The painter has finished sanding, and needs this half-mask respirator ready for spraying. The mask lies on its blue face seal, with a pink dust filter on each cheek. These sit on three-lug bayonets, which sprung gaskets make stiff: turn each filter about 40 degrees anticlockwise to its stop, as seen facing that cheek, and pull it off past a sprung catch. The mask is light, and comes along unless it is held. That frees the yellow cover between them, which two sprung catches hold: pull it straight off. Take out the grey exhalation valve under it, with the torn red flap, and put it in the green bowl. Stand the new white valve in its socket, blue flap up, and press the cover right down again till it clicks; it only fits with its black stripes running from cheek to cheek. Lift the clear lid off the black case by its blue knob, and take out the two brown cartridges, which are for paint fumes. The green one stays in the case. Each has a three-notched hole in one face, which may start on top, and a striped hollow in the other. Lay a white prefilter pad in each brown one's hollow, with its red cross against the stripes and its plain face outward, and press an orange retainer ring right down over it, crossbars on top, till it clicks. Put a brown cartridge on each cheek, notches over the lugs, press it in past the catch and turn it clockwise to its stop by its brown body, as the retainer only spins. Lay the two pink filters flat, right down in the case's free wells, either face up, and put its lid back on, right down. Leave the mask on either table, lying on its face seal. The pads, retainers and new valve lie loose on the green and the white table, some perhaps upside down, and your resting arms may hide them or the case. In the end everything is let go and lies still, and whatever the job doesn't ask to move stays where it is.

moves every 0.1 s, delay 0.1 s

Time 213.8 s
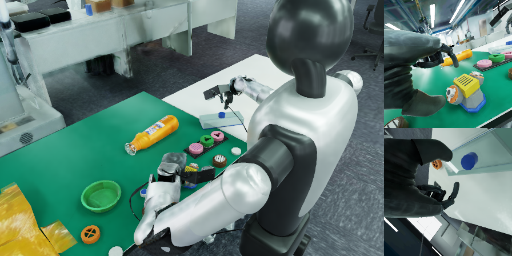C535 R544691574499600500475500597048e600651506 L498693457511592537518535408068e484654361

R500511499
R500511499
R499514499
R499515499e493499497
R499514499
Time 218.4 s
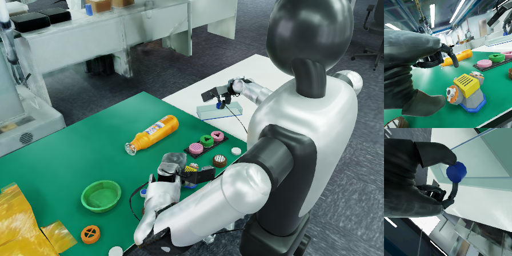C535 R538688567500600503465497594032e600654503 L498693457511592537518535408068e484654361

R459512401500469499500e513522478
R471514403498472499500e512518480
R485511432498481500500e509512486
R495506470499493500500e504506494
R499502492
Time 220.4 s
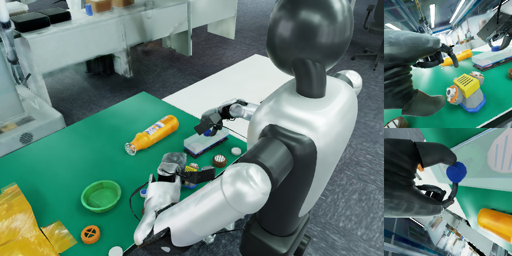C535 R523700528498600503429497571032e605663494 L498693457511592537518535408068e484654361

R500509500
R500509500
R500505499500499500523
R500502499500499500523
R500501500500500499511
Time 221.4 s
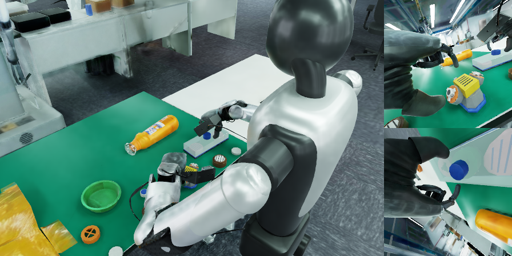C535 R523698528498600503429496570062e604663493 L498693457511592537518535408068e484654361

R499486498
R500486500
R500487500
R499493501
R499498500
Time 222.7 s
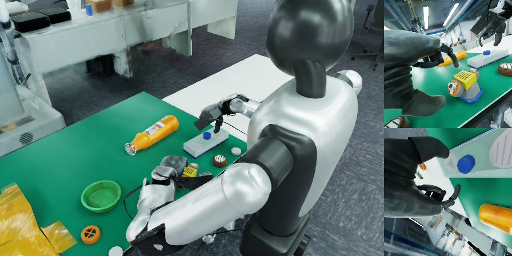C535 R523692527498600503429497570062e603663492 L495694449518592535503535406068e479650359

L493500495
hold
hold
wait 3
R491502484498497501500e497501495
R470505440493489505500e491504485
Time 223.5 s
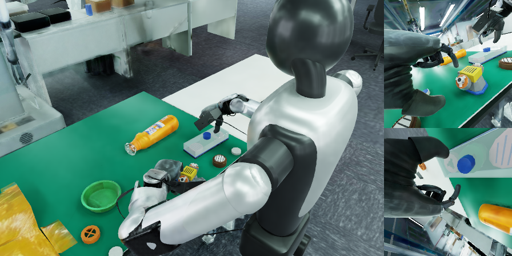C535 R522693526497600502428497569062e602664490 L494694448517593534502534406068e476647358

R452504390487480510500e485507472
R453500362483477511500e482507465
R467493369484479510500e485505466
R483492410489486506500e490503476
R495497462495494502500e496501490
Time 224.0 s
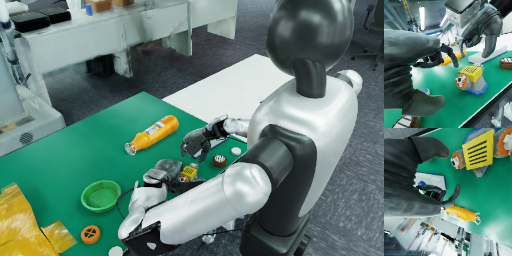C535 R502691469485595474410497543062e596666479 L494694448517593534502534406068e476647358

R500500492
hold
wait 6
R500506500 L501506501
R499512500 L502511502
R500517500 L505514502
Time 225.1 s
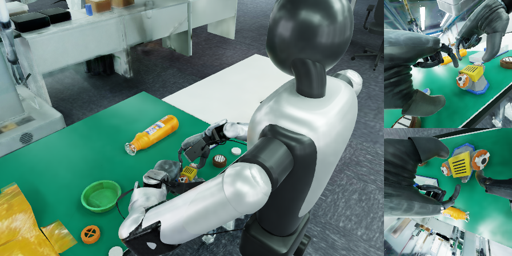C535 R502693467484595472409497542062e595666477 L493696448516593534503534406068e477648358

R500516499 L505514503e514513505
R500511499 L504510502e513512503
R500509500 L505509501
R500509500 L504510501
R500510500 L504510500
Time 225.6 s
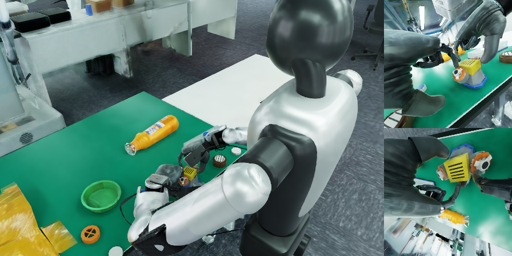C535 R502699467484595473409497542062e596666477 L494702449516593534502534406068e481651360

R500511499 L504510498
R500507499501500500476 L503508497
R500502499500500500476 L503506497
R499500499500500500491 L503506497
L504506497
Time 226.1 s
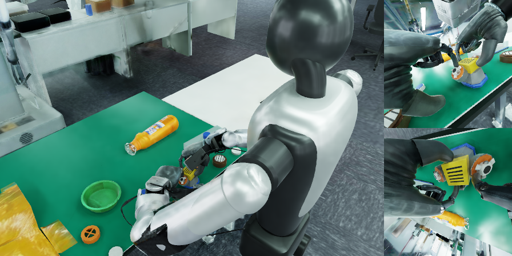C535 R502702467484595473409497542045e596666476 L494703449516592536503536407068e482652361

R499496499 L504506497
R499492499 L504506497
R499489499 L504506497
R498486499 L503506496
R499486499 L502503497
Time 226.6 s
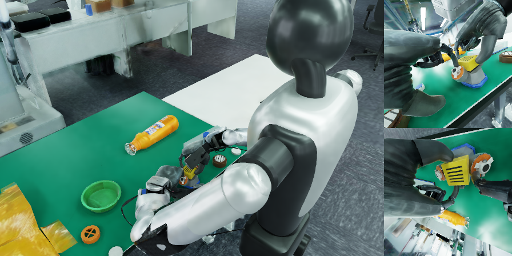C535 R502699467485595474409497542045e596666476 L494703449517592536503536407068e482652361

R498485499 L502500497
R498485499 L501499498
R498486501 L499498499
R498487500 L499497499
R498488500 L499496500
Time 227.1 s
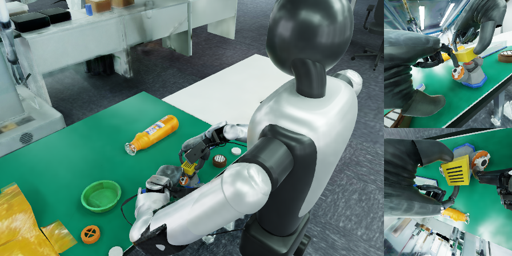C535 R502693467485595473409497542045e595666477 L495702449517593534502534406068e481652360

R499491500 L499496501
R499495500 L499495500
R499498500 L499494499
L498493499
L498493499
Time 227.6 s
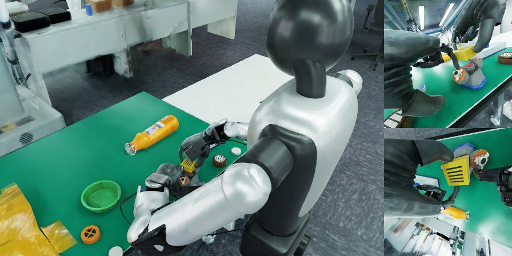C535 R502691467485595473409497542045e595666476 L495699448517593533502534406068e480651359

L498494499
Re498501493 L498495499
Re499501493 L499495500
L499495500
L499494500
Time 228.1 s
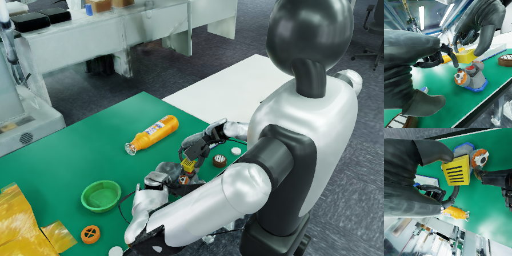C535 R502690466484595473409497542045e595666475 L494697448517593533502534406068e479650358

L498494499
L498495499
L498495499
L499495500
L499495500
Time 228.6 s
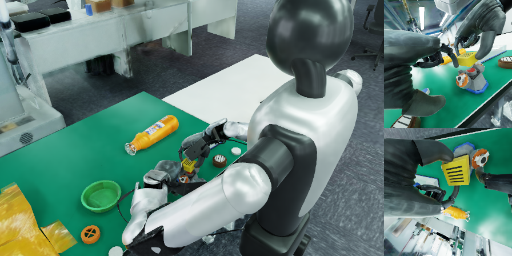C535 R502690467484595473409497542045e595666475 L494695447517593533502534406068e478649357

L499496500
L499497500
hold
hold
hold
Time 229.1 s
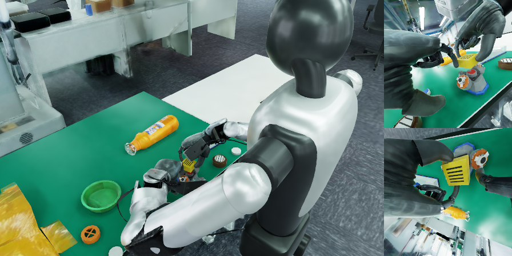C535 R502690467484595473409497542045e597666477 L494693447517593534502534406068e477649356

R503501510498501500500e503500506
R512500535492504500500e512501518
R524497567487508501500e524500532
R533488588486512504500e533498540
R538477591488512507500e536495541
R536471578491510508500e532493534
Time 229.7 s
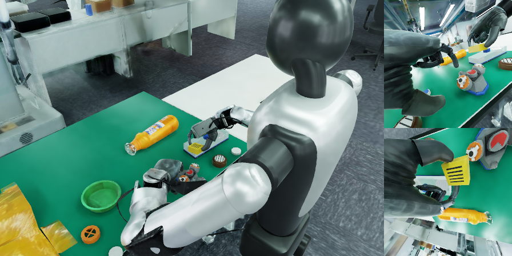C535 R514684497473585455415502553045e605666487 L494693447517593534502534406068e477649356

R525477551495506506500e522493522
R511491521499502502500e509497510
R503499505
hold
hold
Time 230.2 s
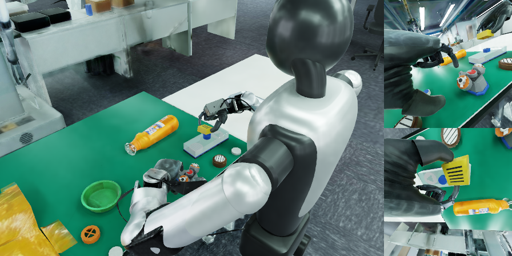C535 R520679510467582453418500558045e612664495 L494693447517593534502534406068e478649357

hold
L500500502500499500500e501501501
L501499509499496499500e503503505
L505499517497492499500e507505511
L508498524495488498500e511508515
L511496527494486498500e514509519
L512495528493484498500e516509521
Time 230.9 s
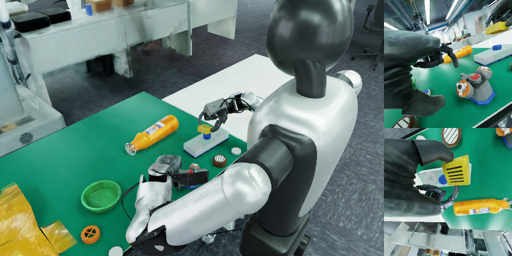C535 R520679510467582453418500558045e612664495 L494693456512595529520526406068e481651362

L514494526492484498500e519510523
L514494522491484499500e521509524
L515493518490485500500e522508524
L514493514489487500500e523507523
L514492510490488501500e522505521
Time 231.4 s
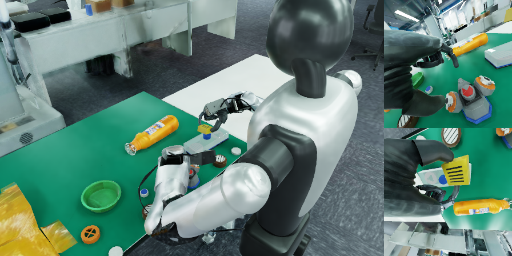C535 R520679510467582453418500558045e612664495 L498690465504599512548509413068e490655372

L512492506491490502500e520504518
L511493503493493501500e517503514
L508494501495495501500e514502510
L506496501497497501500e509501506
L504498501e504500503
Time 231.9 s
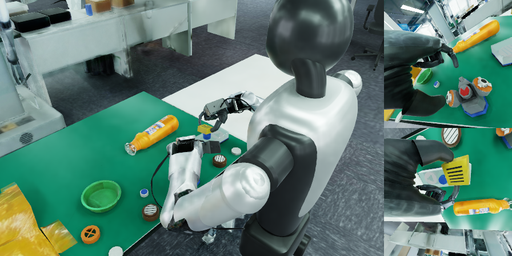C535 R520679510467582453418500558045e612664495 L501688466499600500559501419068e498657379

L503500501
L502501500
L502500500
L502500500
hold
L501515500500501500479
L501530500500501500479
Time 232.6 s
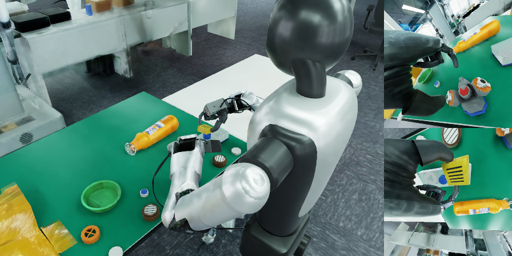C535 R520679510467582453418500558045e612664495 L502689467500600501559501419055e499657379

L499529498499500500494
L499522498
L499519499e509505499
L500517499e510505500
L502513499
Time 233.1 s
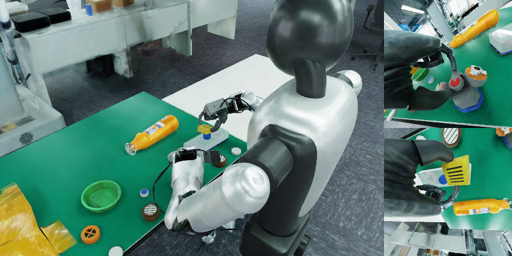C535 R520679510467582453418500558045e612664495 L502701466499600500559500419046e501658378

L501507500500500499478
L500502500500500500478
L500500500500500500493
hold
L500498500
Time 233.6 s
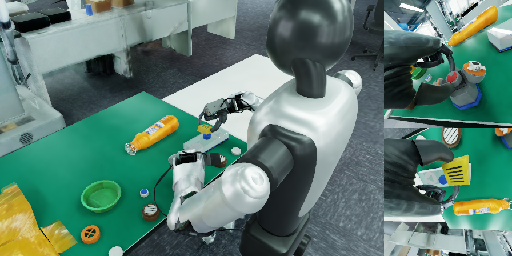C535 R520679510467582453418500558045e612664495 L502703466500600500559500419027e502659379

L500495500
L500492500
L499492500
L498481500
L498470500e503500502
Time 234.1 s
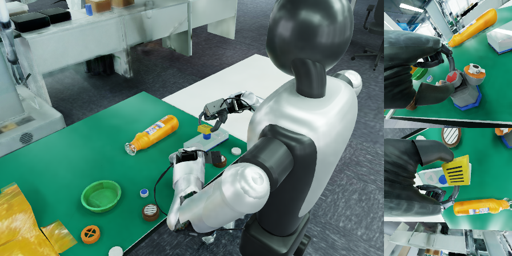C535 R520679510467582453418500558045e612664495 L503698466500600499559499419027e502659379

L498478502e504501502
L501493502
hold
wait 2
L489501500500497500500e498499500
L462505498499490501500e491496500
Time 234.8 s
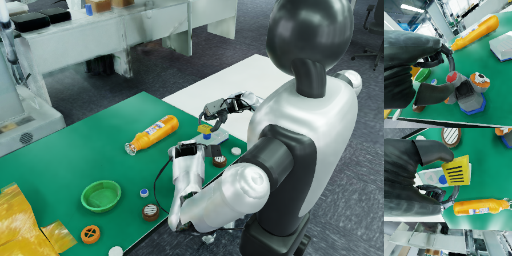C535 R520679510467582453418500558045e612664495 L501693466500600500560500420027e501658379

L427509494499480502500e482491501
L398510486498472502500e475487500
L383507474499467502500e471483500
L381502463500465502500e470481499
L391500454501465501500e471480498
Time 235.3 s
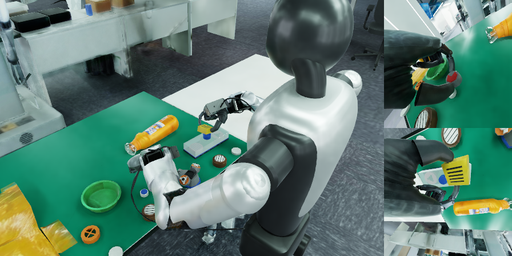C535 R520679510467582453418500558045e612664495 L452698457499600498591500458027e492652379

L409498453502469500500e475481498
L433497459501476499500e481484498
L461497473501485500500e488490499
L484497490501494500500e495496499
L496499497
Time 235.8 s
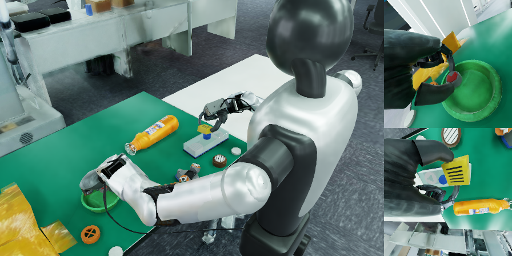C535 R520679510467582453418500558045e612664495 L423698441500600500600500493027e483646379

L498498500
hold
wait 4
L501509499
L502517498
L503518499
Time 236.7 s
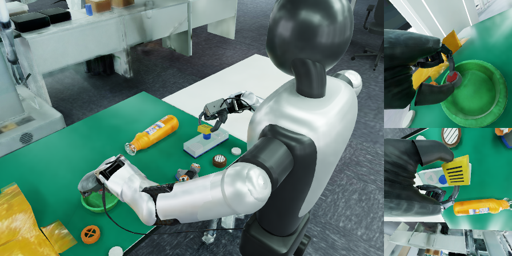C535 R520679510467582453418500558045e612664495 L423700440500600500600500493027e483645379

L502515501
L501507502500500500522
L502501502500500500522
L501499502500500501510
hold
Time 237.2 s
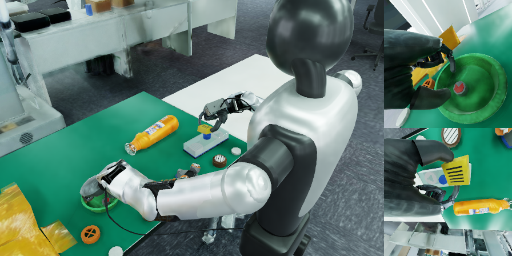C535 R520679510467582453418500558045e612664495 L423704441500600500600500494042e483645380

L501479500
L501457500
L498469499
L499492498e504504501
L501502498e505503503
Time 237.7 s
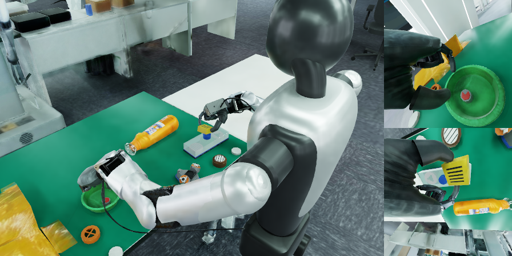C535 R520679510467582453418500558045e612664495 L422693440499600499600501494042e483647377

L503502502
L502501501
hold
hold
hold
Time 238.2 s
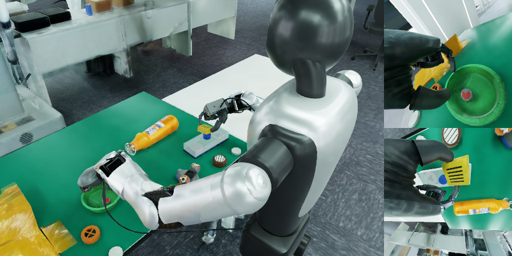C535 R520679510467582453418500558045e612664495 L423693441500600500600500493042e484648377

hold
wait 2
L507502504500504500500e501502498
L527507514500513501500e507509494
L554516523499522502500e513517488
L576523525499527500500e517521484
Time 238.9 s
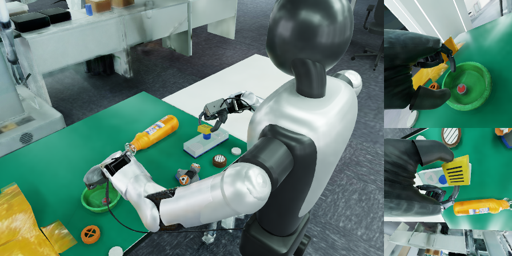C535 R520679510467582453418500558045e612664495 L434695447498600500597502477042e486651376

L580524519499527498500e517519484
L558518509499519498500e512513488
L524509502500507499500e505505494
L504503499
hold
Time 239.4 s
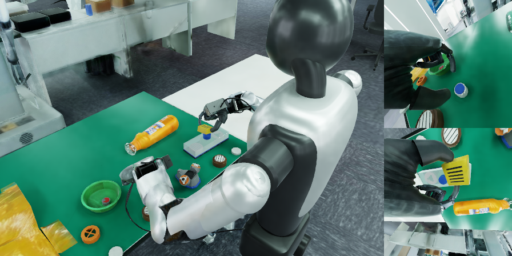C535 R520679510467582453418500558045e612664495 L458702452500600500588500452042e492657371

hold
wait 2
L502514499
L503528498
L505526498
L503514500
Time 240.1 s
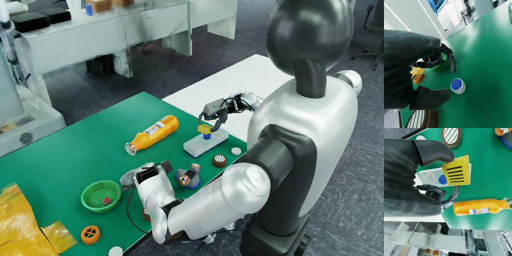C535 R520679510467582453418500558045e612664495 L458710451500600500588501452042e493657371

L502509502
L501509501
L501505501500501500480
L501501502500501500480
L501499502500500500493
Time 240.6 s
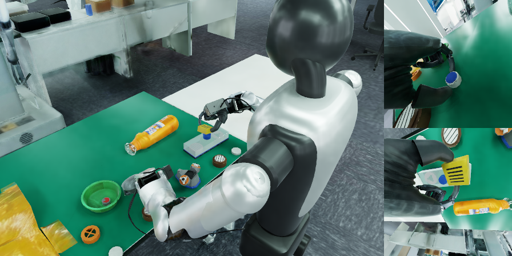C535 R520679510467582453418500558045e612664495 L458713451500600500588500452028e493657372

hold
L500482501
L501465501
L498457500e502503495
L498458499e505503499
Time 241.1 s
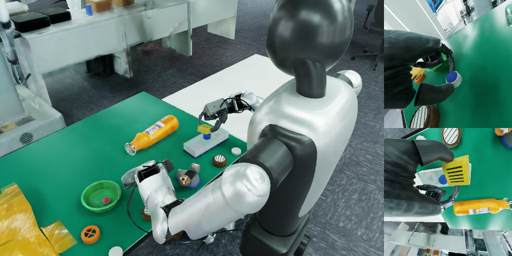C535 R520679510467582453418500558045e612664495 L458702451499600499588500452028e493657371

L501476501
L500493502
hold
hold
hold
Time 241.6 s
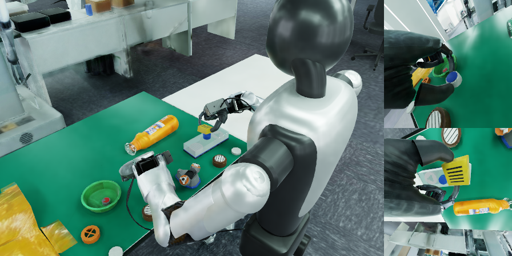C535 R520679510467582453418500558045e612664495 L458696451500600500588500452028e494658372

hold
L512498507500504500500e501500502
L542495522501514499500e505500507
L578492536502524499500e510500513
L598491537502529499500e513500516
L593491527502527499500e512500515
L564494514501519499500e508500510
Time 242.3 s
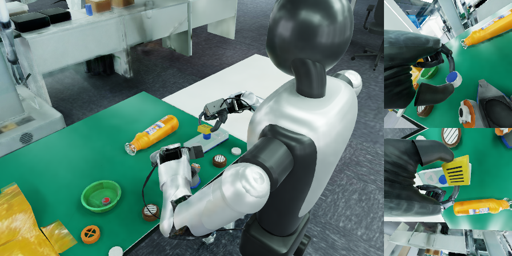C535 R520679510467582453418500558045e612664495 L495693465502600502563501423028e498658376

L527497505500508500500e503500505
L505499501
hold
hold
hold
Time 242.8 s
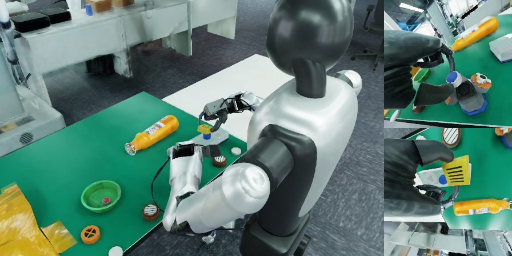C535 R520679510467582453418500558045e612664495 L502692466502600502558501418028e499658378

L502513500501501500500
L503527501501502500500
L501527498
L500518498
L500511499
L501509499
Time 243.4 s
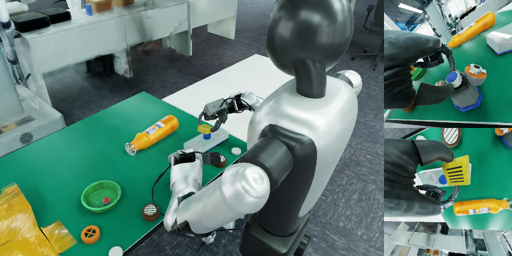C535 R520679510467582453418500558045e612664495 L502702466502600503556501417028e500658377

L501505500500501500521
L501502500500501500521
L500500500500501500510
L500500500
L500478500
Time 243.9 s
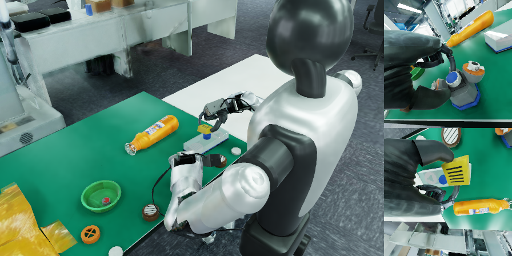C535 R520679510467582453418500558045e612664495 L503703466502600503555501417042e500658378

L500456499
L497445501502499500515
L497445501501499500515e504497508
L498467501501500500509e506499507
L502489503
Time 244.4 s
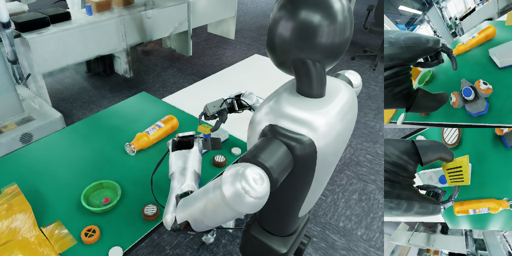C535 R520679510467582453418500558045e612664495 L502680466502600503556502417055e499657379

hold
hold
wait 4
L493505494500497498500e500503494
L473519478499490495500e498510477
L447536453498481491500e497517454
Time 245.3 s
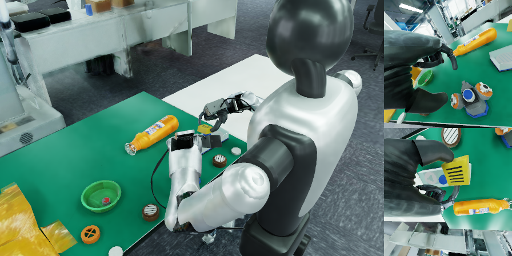C535 R520679510467582453418500558045e612664495 L498683463505600504560500420056e500659372

L427549424497474491500e497519433
L417551399497470494500e500515418
L415544381495469499500e502505412
L421529374494472505500e503495415
L434512384494478508500e503487425
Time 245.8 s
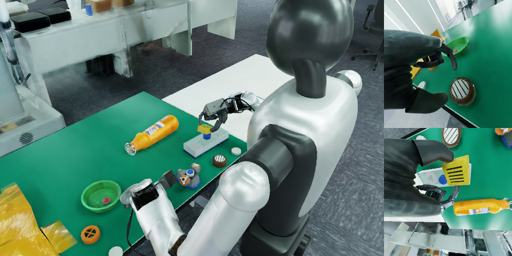C535 R520679510467582453418500558045e612664495 L457702414509599505591494460056e499663342

L452500408494485508500e502483443
L472496444495492506500e501487466
L490497478498498503500e500494486
L498499495
hold
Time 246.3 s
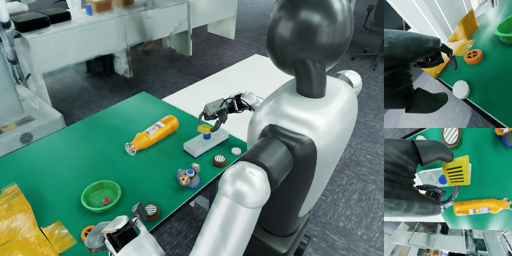C535 R520679510467582453418500558045e612664495 L443702389501600500596500473056e500659322

hold
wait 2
R496505491501499499500e497502496
R485518467505497495500e488505486
R473528436510493492500e479508473
R468527415513489493500e473509465
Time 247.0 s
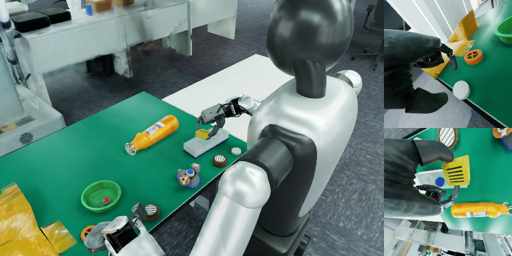C535 R515686498475588460416501555045e608665490 L443702389500600500596500473056e500659322

R469517410514488497500e473506462
R475506421513490500500e478504466
R485500447508493501500e486502477
R494498477503497501500e494501490
R499500495
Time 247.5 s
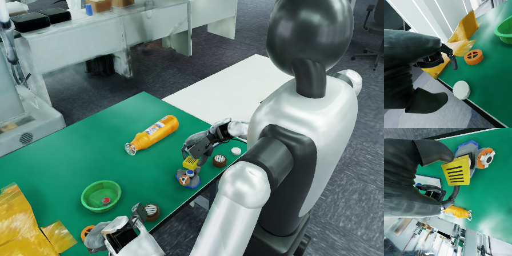C535 R504690468481595474409494542045e599667477 L443702389500600500596500473056e500659322

hold
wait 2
R500506498
R499512498
R500516499
R500515499501500501500
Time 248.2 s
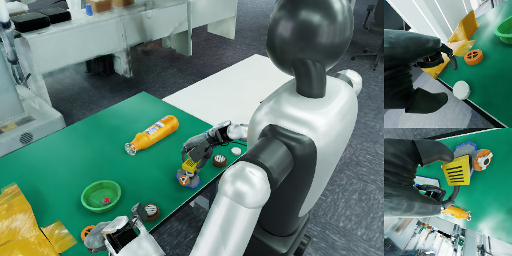C535 R504694467481595474410493542045e599668477 L443702389500600500596500473056e500659322

R500514499
R501512500
R501509500
R501508500
R501508500
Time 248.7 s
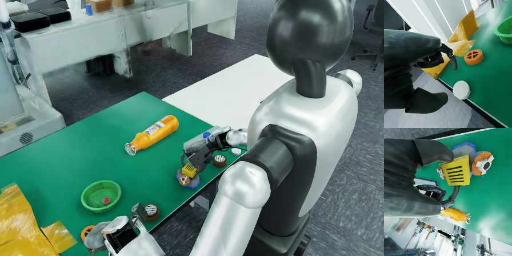C535 R504699467480595475410492542045e599668476 L443702389500600500596500473056e500659322

R500508500
R500508500
R500508500
R500508500
R501505500500499499522
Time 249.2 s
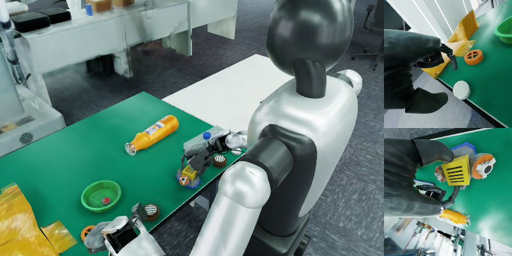C535 R504702467479595475410491542045e599668476 L443702389500600500596500473056e500659322

R501503499500499499522
R501502500500500499511
hold
R500495500
R500489500
